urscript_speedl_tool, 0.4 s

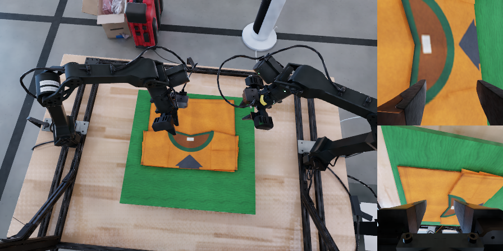R 199 787 347, -50 87 -7, 10 -2 -99, 46. L -37 810 297, 33 79 -52, -14 -50 -85, 45. Camera 971, 1 94 35, 100 -1 0

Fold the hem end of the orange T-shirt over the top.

speedl(in_tool([-0.114, -0.142, 0.159, 0.11, 0.33, 0.23]), a=5) # right
rq_move(105) # right
speedl(in_tool([-0.194, 0.159, -0.053, 0.83, 0.92, 0.29]), a=5) # left
rq_move(104) # left
